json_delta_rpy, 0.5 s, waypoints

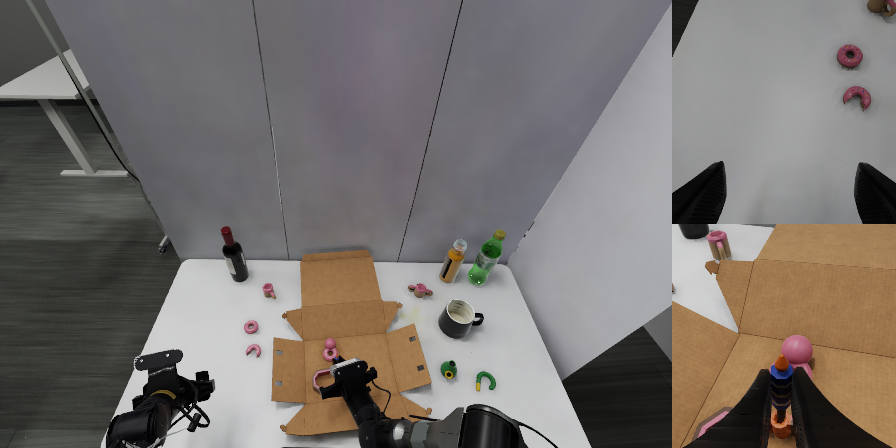R 291 31 98, 82 39 -42, 40 -92 -8, 10. L 193 354 216, 59 15 -80, 24 -97 0, 72. Camera -46 32 945, 71 2 -71, 3 -100 1

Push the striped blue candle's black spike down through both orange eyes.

{"right": {"position": {"x": 2.1, "y": 8.0, "z": 4.2}, "rotation": {"roll": -2.5, "pitch": -5.4, "yaw": -0.1}, "grip": 0.04}, "left": {"position": {"x": 0.1, "y": 0.3, "z": 0.3}, "rotation": {"roll": 0.0, "pitch": 0.4, "yaw": -0.2}, "grip": 0.71}}
